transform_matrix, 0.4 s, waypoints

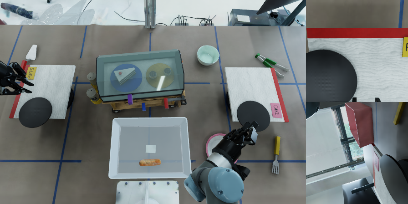R 302 -388 203, 64 -77 -7, 18 24 -95, 30. L 488 482 184, -1 -21 -98, 100 -4 0, 31. Camera 177 -26 811, 35 -1 -94, -2 -100 0
right matrix: -0.748 0.178 0.640 0.302 -0.598 0.239 -0.765 -0.388 -0.289 -0.955 -0.072 0.203; gripper: 0.030
left matrix: 0.039 0.999 -0.007 0.488 0.977 -0.039 -0.212 0.482 -0.212 0.001 -0.977 0.184; gripper: 0.031

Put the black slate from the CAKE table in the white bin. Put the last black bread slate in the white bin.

right matrix: -0.522 -0.035 0.852 0.278 -0.853 0.012 -0.522 -0.430 0.008 -0.999 -0.037 0.108
left matrix: 0.039 0.999 -0.007 0.488 0.977 -0.040 -0.212 0.482 -0.212 0.001 -0.977 0.184; gripper: 0.030
